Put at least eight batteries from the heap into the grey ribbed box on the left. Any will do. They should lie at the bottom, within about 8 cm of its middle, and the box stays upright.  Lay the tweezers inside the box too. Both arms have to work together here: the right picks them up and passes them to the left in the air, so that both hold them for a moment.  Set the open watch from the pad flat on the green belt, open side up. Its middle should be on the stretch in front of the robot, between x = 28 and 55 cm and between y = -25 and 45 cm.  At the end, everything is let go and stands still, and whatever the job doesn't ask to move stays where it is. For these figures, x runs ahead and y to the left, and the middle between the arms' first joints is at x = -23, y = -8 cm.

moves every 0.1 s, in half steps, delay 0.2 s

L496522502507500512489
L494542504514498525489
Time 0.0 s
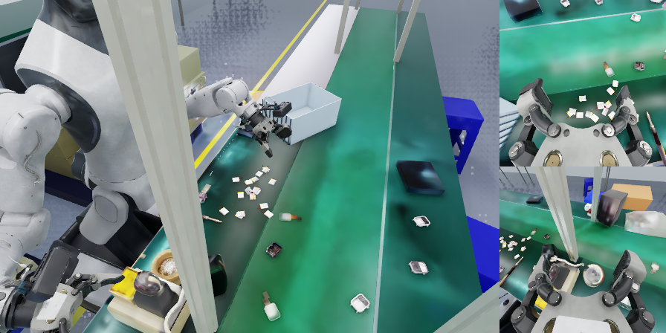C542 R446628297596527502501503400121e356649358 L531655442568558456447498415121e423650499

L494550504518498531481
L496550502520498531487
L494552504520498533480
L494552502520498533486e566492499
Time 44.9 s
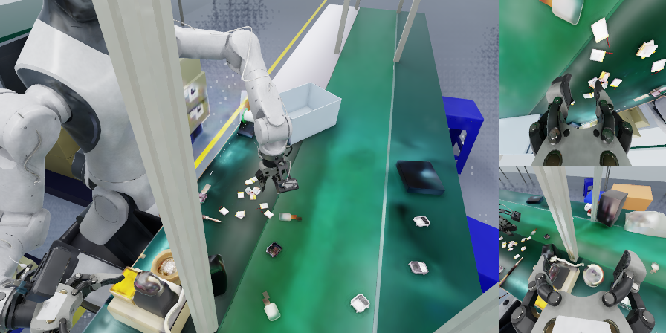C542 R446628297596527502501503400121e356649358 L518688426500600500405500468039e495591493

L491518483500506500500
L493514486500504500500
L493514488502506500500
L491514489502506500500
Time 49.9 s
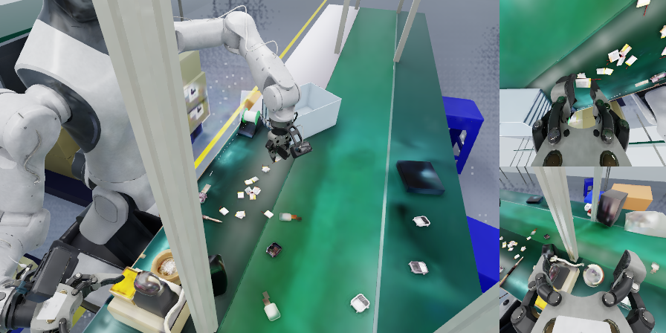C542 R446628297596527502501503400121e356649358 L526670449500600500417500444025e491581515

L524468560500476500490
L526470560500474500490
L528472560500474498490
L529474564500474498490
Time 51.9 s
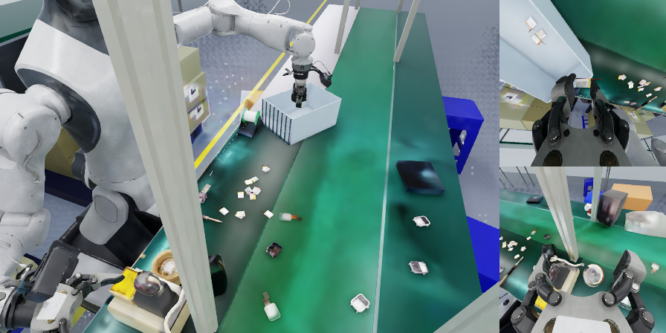C542 R446628297596527502501503400121e356649358 L553653515505600500499500400025e476576538

L521530569504474494490
L521536567504474494490
L521540565503474492490
L518544563505476492490
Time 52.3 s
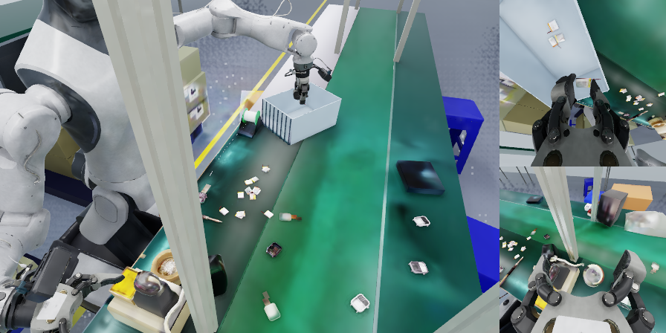C542 R446628297596527502501503400121e356649358 L558658528510599502518500402025e476578538

L518548559505478492490
L516552553505478490490
L514556551505480488490
L513560547507482487490
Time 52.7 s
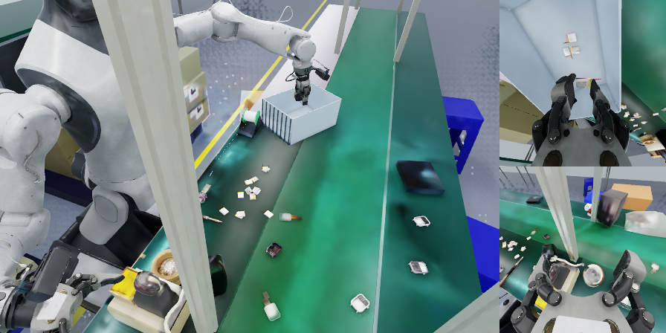C542 R446628297596527502501503400121e356649358 L563666539518598507534501406025e477581538

L511562547507482489490
L511564541507484489490
L509564541507484487490
L502542526506490494490
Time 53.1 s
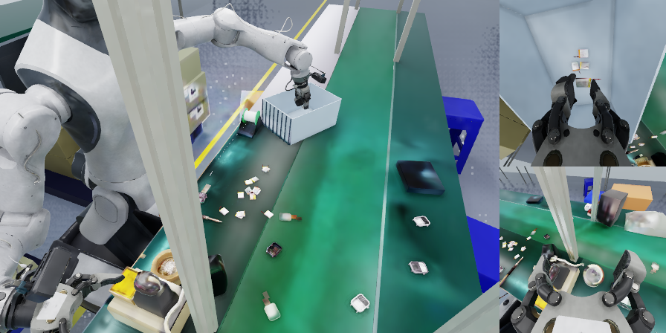C542 R446628297596527502501503400121e356649358 L566676547525596513544501410025e477585537

L499540520506492496490
L507540520505492492490
L501544520506492494490
L499528516504496496490
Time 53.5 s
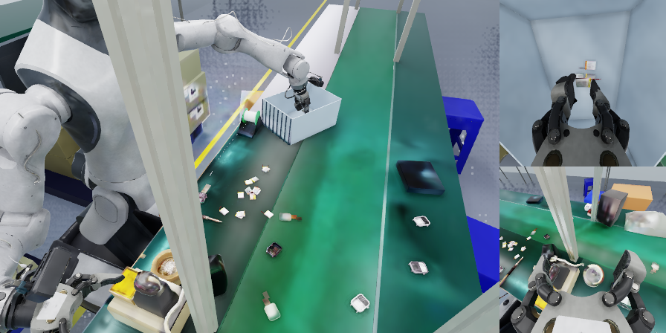C542 R446628297596527502501503400121e356649358 L569686552531593519552500414025e478590535

L501524510502496496490
L501524510502496496490
L501524508502498498490
L501520508502498498490
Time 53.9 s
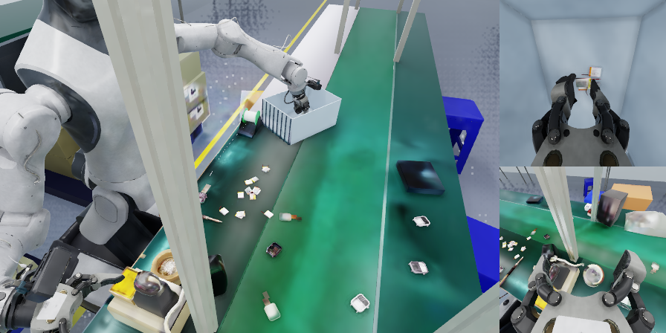C542 R446628297596527502501503400121e356649358 L569691554534592522555500416025e479594533

L501516508504498496490
L499518508
L498518506502498498490
L500516506
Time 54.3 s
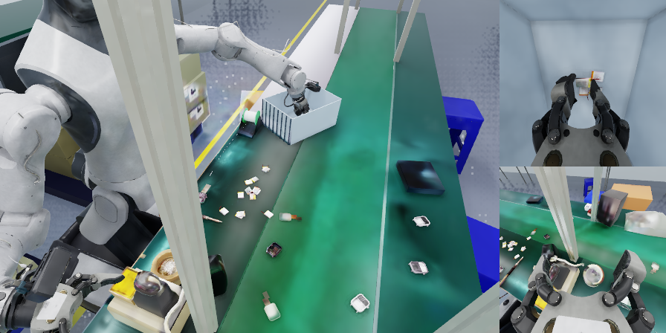C542 R446628297596527502501503400121e356649358 L570694556535591523556500417025e479596532

L498510504502498500514
L498504502500498500512
L498502502500500500510
L498502504
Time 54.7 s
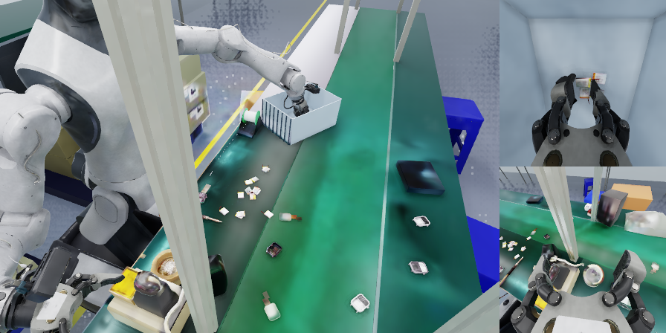C542 R446628297596527502501503400121e356649358 L570695556536590524557499418034e480597531

L498504504
L496502504
hold
hold
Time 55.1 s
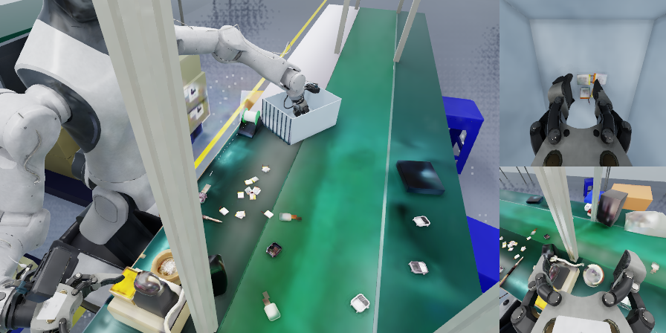C542 R446628297596527502501503400121e356649358 L570695557536590524557499418035e480597531

hold
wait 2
L493466482495504508500
L488430465489508519500
L492398448485512519500
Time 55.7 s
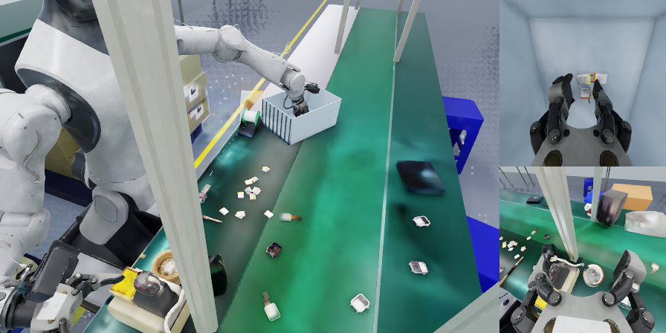C542 R446628297596527502501503400121e356649358 L569695556534591524556500417035e479596531

L492394438485514519500
L487398431487516521500
L485400427487518519500
L482410421489520517500
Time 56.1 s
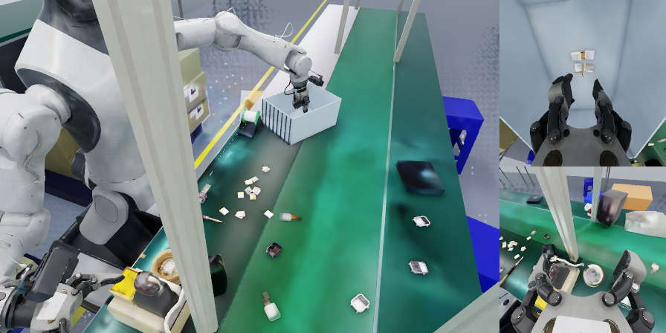C542 R446628297596527502501503400121e356649358 L564675545518598512547502412035e478585536

L480418421491520515500
L481438423493520513500
L485450433493518509500e498490502
L482464437494518506500e498496502
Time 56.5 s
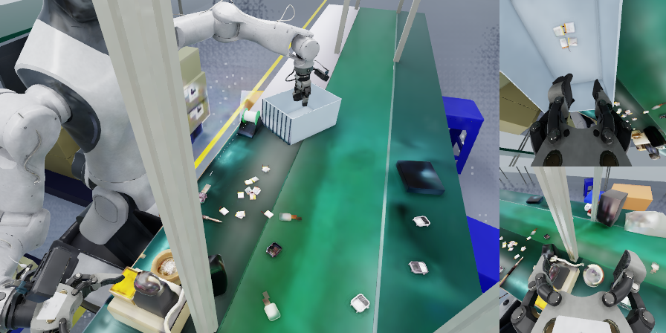C542 R446628297596527502501503400121e356649358 L560661531508600505536501407035e478579536

L483468433494518504500
L479474433498518504500
L481476431498518502500
L479484427498520502500
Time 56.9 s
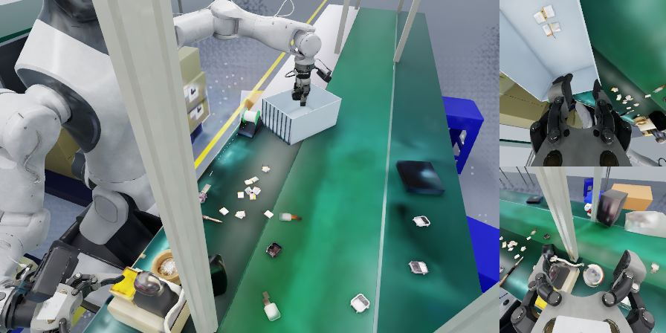C542 R446628297596527502501503400121e356649358 L555654518503600501523501403035e478577536

L479488429498522500500
L479494427498522500500
L479500429500520500500
L481504429500520500500
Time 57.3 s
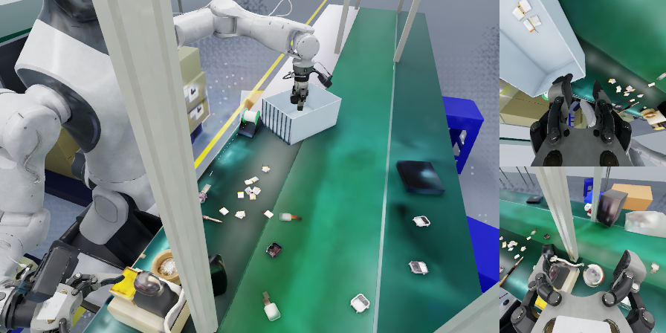C542 R446628297596527502501503400121e356649358 L550653504502600500509500400035e479576536

L479508427498520500500
L477512429498518500500
L475516430500518500500
L477518431500518500500
